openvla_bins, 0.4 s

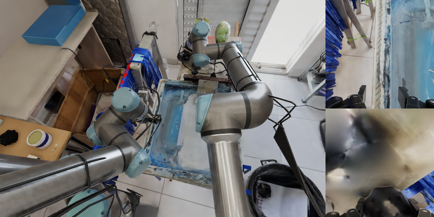R 144 -331 1070, -12 12 99, -87 47 -16, 68. L -60 60 783, 18 29 94, 97 9 -21, 53. Camera 752, -13 -52 -84

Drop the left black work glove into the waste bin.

127 121 115 128 128 128 80 128 128 128 128 128 128 154
